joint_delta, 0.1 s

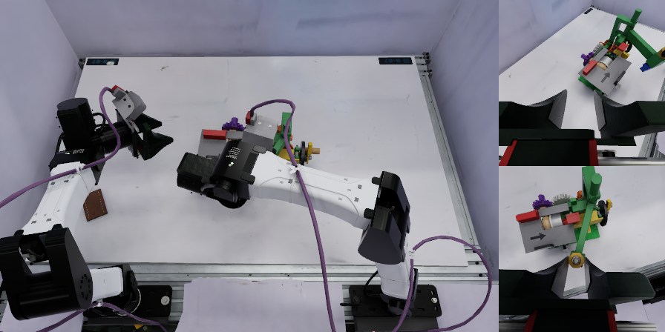R joints 70 112 110 -86 52 90, 239 9 217, 73 -25 -63, -34 -94 -2, 30. L joints 9 74 48 -5 60 28, 350 224 215, 56 -79 -26, -82 -58 0, 52. Camera -155 3 955, 48 2 -88, 0 -100 -2

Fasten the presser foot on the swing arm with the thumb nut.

R500501497500505502470 L500500500500500500501
